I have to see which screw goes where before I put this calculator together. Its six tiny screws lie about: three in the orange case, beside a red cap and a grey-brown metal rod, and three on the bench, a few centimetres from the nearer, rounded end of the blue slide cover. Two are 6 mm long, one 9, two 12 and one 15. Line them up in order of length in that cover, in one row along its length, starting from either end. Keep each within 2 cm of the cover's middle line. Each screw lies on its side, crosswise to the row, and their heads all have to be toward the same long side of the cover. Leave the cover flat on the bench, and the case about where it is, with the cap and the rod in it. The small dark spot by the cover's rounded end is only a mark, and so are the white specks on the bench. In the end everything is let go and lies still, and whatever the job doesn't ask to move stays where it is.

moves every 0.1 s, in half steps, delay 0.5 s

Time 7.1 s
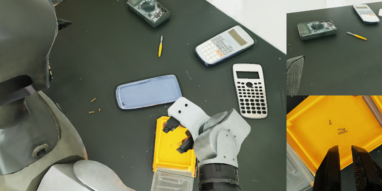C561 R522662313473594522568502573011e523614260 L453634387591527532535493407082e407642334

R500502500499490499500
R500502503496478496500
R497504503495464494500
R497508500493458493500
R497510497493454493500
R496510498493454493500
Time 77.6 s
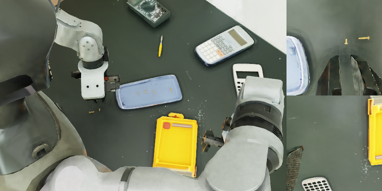C561 R540647298500600498404500529081e523582271 L472667340505594466401502490011e429607370

L502504487500504500500
L503504483
L502506482500506500500
L500510489
L500516494
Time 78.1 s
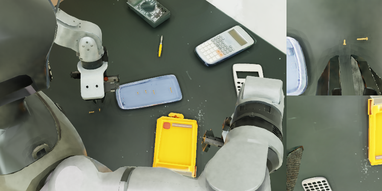C561 R540647298500600498404500529081e523582271 L472667340505594466401501489011e429607370

L500512497
L500508500
L501504501
hold
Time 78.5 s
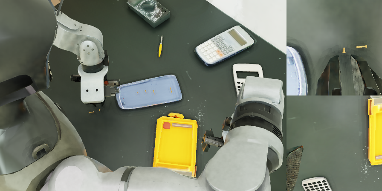C561 R540647298500600498404500529081e523582271 L472668337503594465400501492011e430608370

hold
hold
hold
L500508500
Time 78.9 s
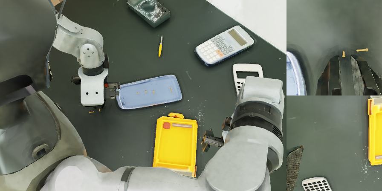C561 R540647298500600498404500529081e523582271 L472669337503594465400501492011e431609370

L501514499
L500512500
L500506500
L499502501500500500489
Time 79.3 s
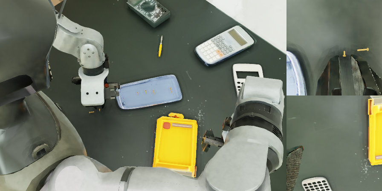C561 R540647298500600498404500529081e523582271 L472669337503594465400501492011e431609370

L499502501500500500489
L496502501
L496502501
L496492501
